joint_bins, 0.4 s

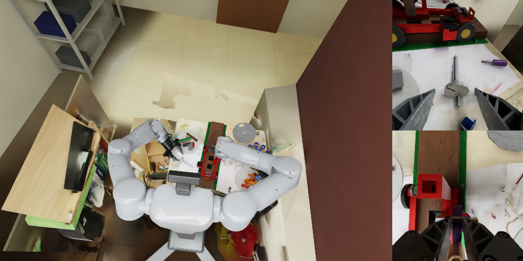R joints -11 -38 -16 -114 141 11 -65, 388 -157 99, 28 -3 -96, -10 -99 0, 11. L joints 28 -58 8 -52 -41 -18 -74, 362 85 33, -40 -66 -64, -91 39 16, 53. Camera -155 -47 1355, 48 3 -88, 10 -99 2

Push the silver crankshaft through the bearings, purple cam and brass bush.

128 128 128 128 128 128 128 0 129 126 129 128 129 128 131 165
